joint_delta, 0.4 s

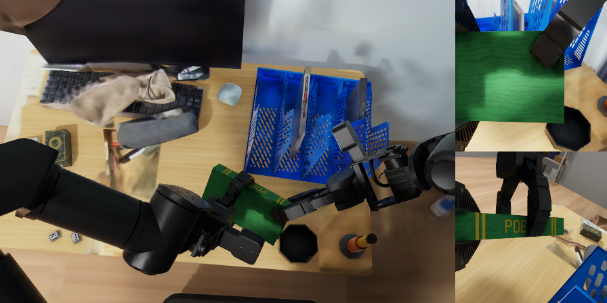R joints -85 -61 91 -109 -119 55 18, 324 -42 222, -25 79 -56, 55 -37 -75, 34. L joints 53 144 45 -147 63 48 22, 363 40 178, 55 -37 -75, -70 29 -65, 96. Camera 148 61 1071, 34 2 -94, 6 -100 0

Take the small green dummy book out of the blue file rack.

R501501500502492499503512 L499498498500496499497459
